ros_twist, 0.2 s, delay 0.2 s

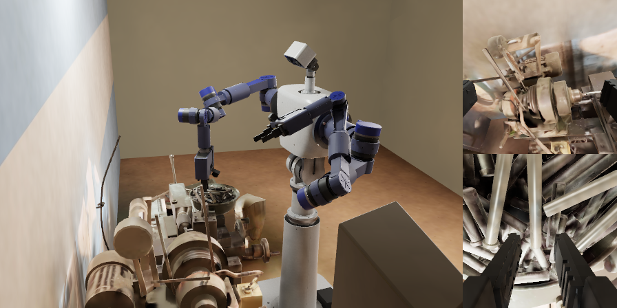R 476 85 247, -1 1 -100, 47 88 0, 20. L 384 399 533, 92 0 -38, -12 -95 -29, 82. Camera 947 1680 990, -32 -88 -34, -94 34 0

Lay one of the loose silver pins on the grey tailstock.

right_twist: {linear: {x: -0.001, y: 0.002, z: -0.018}, angular: {x: 0.00, y: 0.00, z: 0.00}}
right_gripper: {position: 0.020}
left_twist: {linear: {x: 0.000, y: 0.000, z: 0.000}, angular: {x: 0.00, y: 0.00, z: 0.00}}
left_gripper: {position: 0.082}
